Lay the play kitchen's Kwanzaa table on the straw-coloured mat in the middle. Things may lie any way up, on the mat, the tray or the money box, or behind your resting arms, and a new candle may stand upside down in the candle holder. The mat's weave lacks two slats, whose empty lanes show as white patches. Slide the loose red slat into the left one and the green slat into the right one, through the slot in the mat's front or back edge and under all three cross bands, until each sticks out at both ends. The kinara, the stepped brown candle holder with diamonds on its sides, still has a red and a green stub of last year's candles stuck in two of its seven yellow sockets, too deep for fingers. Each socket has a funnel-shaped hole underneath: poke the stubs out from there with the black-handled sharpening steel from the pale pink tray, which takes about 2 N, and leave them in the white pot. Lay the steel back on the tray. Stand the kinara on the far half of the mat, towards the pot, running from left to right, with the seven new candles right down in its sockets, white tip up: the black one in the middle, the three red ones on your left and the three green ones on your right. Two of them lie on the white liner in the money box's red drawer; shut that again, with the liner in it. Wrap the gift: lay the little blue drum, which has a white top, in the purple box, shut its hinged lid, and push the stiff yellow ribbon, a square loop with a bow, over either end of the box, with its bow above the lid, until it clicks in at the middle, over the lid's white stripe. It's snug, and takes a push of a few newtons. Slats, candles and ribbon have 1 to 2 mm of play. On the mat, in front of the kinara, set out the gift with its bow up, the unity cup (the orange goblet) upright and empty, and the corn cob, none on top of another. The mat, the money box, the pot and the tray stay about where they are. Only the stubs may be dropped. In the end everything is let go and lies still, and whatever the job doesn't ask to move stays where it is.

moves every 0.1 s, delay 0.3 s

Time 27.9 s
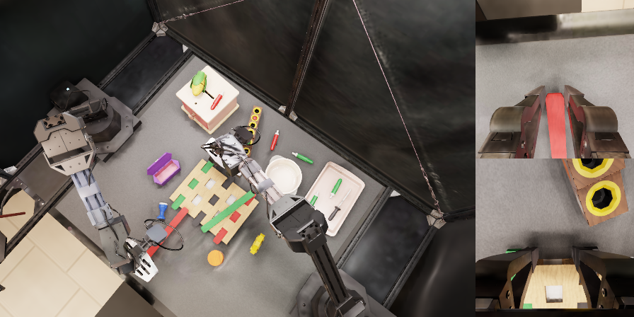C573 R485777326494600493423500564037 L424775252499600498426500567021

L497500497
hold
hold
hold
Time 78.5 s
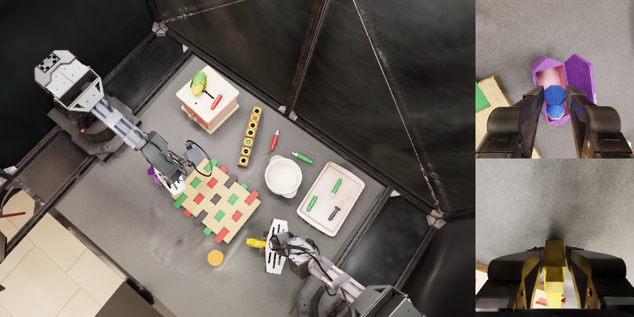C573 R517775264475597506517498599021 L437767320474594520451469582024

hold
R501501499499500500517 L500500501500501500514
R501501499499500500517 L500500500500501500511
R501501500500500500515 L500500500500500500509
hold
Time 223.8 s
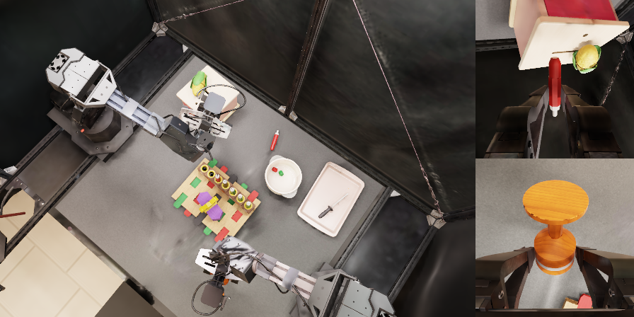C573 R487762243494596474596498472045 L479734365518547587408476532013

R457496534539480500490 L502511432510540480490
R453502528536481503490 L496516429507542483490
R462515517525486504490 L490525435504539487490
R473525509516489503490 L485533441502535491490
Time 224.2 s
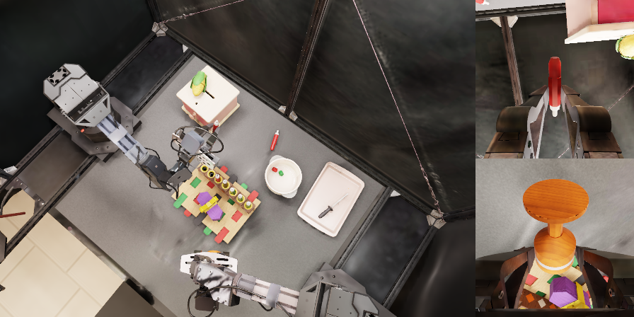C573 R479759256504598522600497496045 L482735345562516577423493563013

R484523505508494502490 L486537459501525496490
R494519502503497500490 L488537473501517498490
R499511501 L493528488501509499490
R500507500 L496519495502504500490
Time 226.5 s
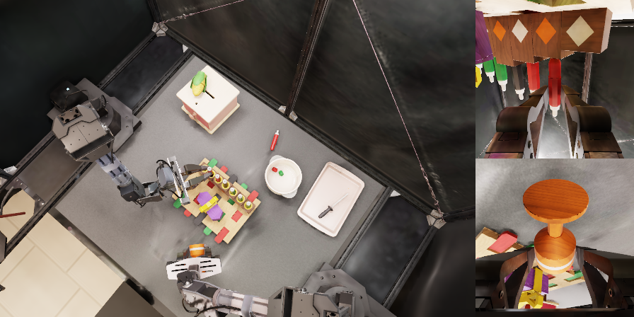C573 R466769262495587549599499512045 L477754319594501533467500594013

R501504502
R501504502 L500502501
R501505502 L501503500
R501506502 L501503501
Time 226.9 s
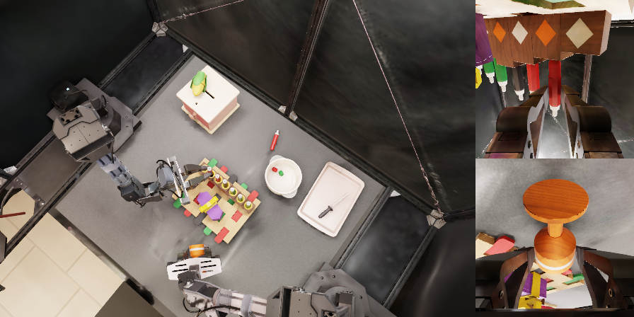C573 R466771262493587549599500513045 L477754319594501533467500594013

R501506502 L501503501
R501505502 L501502501
R501503502 L501502501
R501502502 L501504501
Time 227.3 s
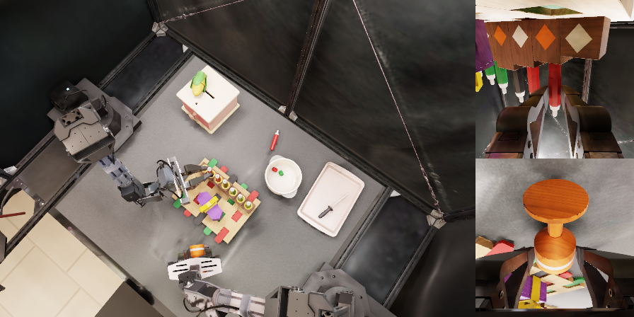C573 R466773262493587549599500513045 L477755319594501533467500594013

R501502502 L501505501
R502502502 L501506501
R502502501 L501507501
R501502501 L501507501
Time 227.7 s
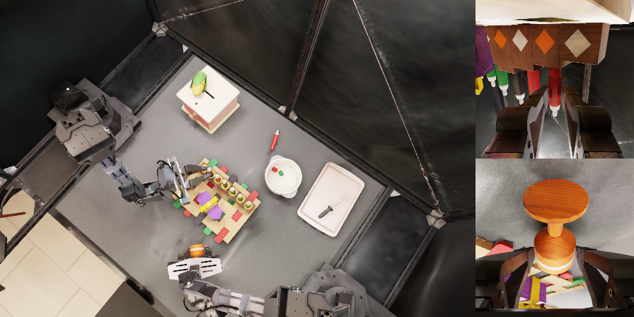C573 R466773262493587549599500513045 L477757319594501533467500594013

R501502501 L502505500
R501502501 L502505500
R501502501 L502505500
R501502501 L502506500
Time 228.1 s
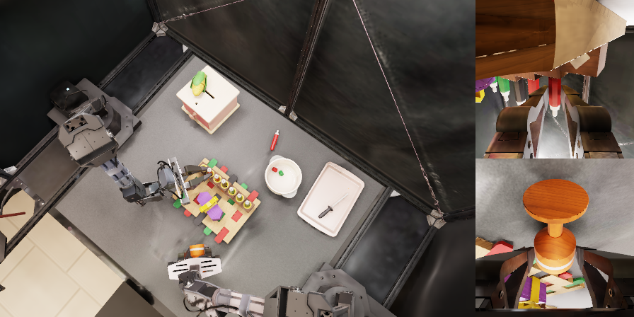C573 R466773262493587549599500513045 L477759320595501533467499595013

R501502501 L502506501
R501502501 L503505500
R500500500 L500500500500500500490
hold
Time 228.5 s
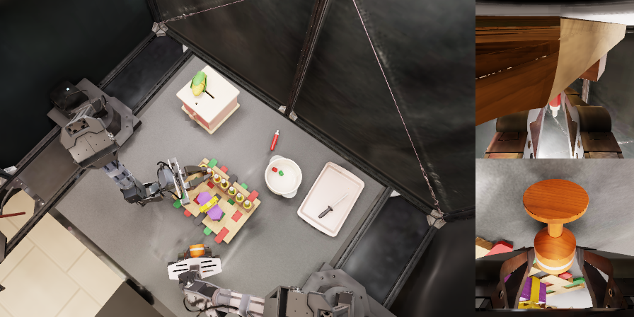C573 R466773262493587550599500513045 L477759320594499533467499594013

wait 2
R500500500500500500516 L500501500500500500517
R500500500500500500516 L500501500500500500517
R501501501500500500514 L501501500500500500514
hold
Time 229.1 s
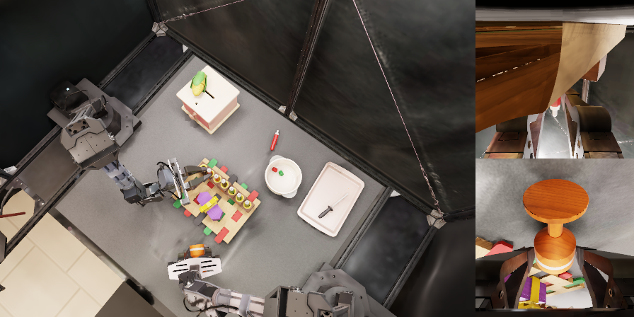C573 R466773262493587550599500513045 L477759320594499533467499594014

hold
hold
hold
L498497500
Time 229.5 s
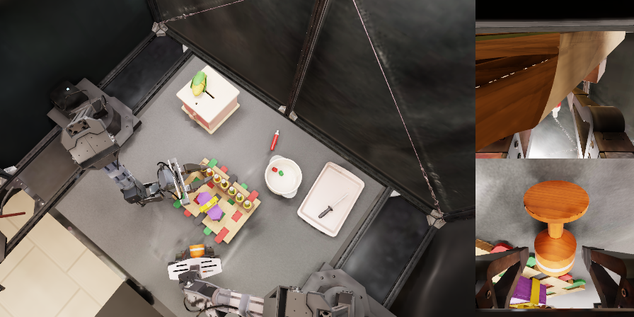C573 R466774262493587549599500513059 L477760319595499532468499595029

R499498501 L496495499
L489486496
L483477492
L486463494500496500500
L491454497499492500500
L508450511497481503500
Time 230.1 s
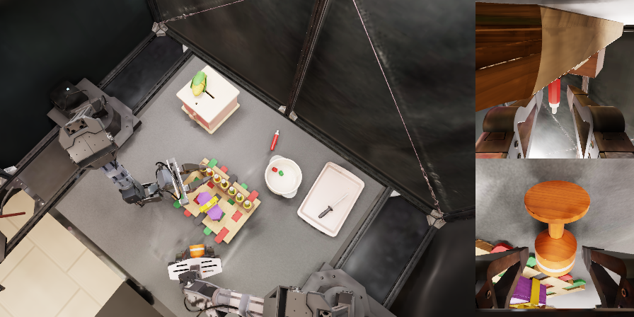C573 R466774262493587549599500514059 L475758319594499533467499594029

L522448520495472506500
R499496499 L533459531490464511500
R499493498 L537471539486460515500
R500482495 L536485538482463518500
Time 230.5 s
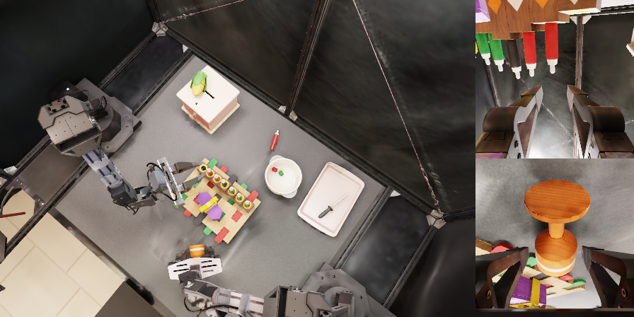C573 R466774262493587549599500514059 L473744319589502545455496589029

R500472493 L534493534479465518500
R500460496498502498500 L535502528476470519505
R500452498495504495500 L536508524474474519505
R503455501485508491500 L540513520470479517500
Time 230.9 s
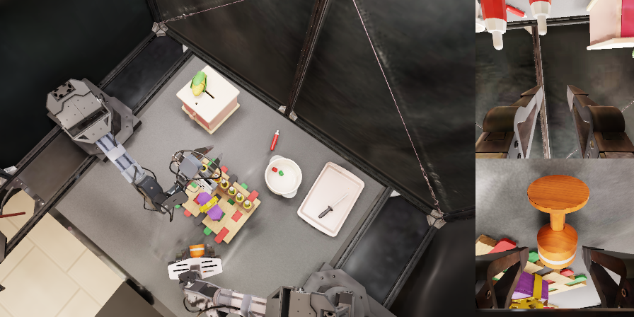C573 R467770262494587549599500512059 L485737332558526577421493561029

R507462505475512487500 L543514517469482514500
R506478505464511487500 L549516516467486511500
R503491501457508489500 L552517516466490508500
R496503499453503496500 L557520517466493503500
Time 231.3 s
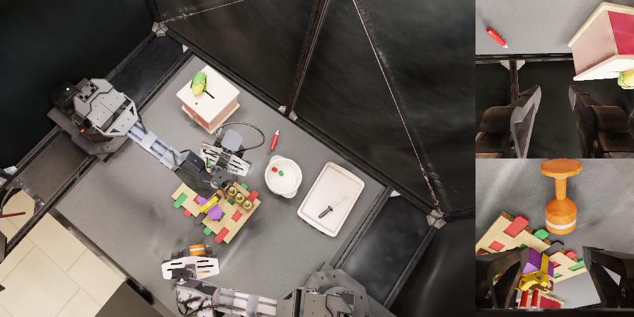C573 R468756261504592540599493507059 L497742340522561576408486538033

R490508498451499501500 L560524519467495500500
R487519501456498507500 L555530517473497497500
R487528503462497510500 L550534516478499494500
R490529502474498509500 L536527509486500494500
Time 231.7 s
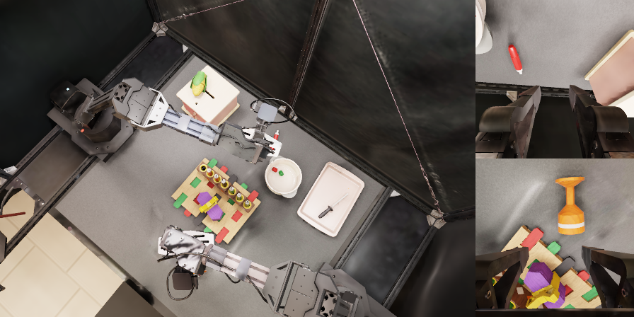C573 R469752263516598492599484506059 L513752346504587549406487531033

R493525500484499507500 L525518503491501494500
R495515497492500504500 L516503499496501495500
R495508496496500502500 L512493498498501495500
R497503497 L509488500499501496500
